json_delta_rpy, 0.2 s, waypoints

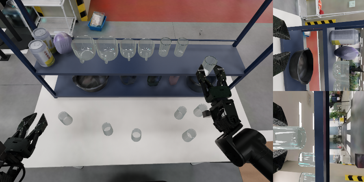R 576 -319 319, 99 7 8, -7 100 0, 48. L 401 390 205, 96 -13 -26, -14 -99 0, 28. Camera 148 16 849, 49 -5 -87, -3 -100 3

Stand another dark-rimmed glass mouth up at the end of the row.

{"right": {"position": {"x": 1.6, "y": 1.9, "z": 2.9}, "rotation": {"roll": 0.1, "pitch": -0.4, "yaw": 0.1}, "grip": 0.35}, "left": {"grip": 0.31}}
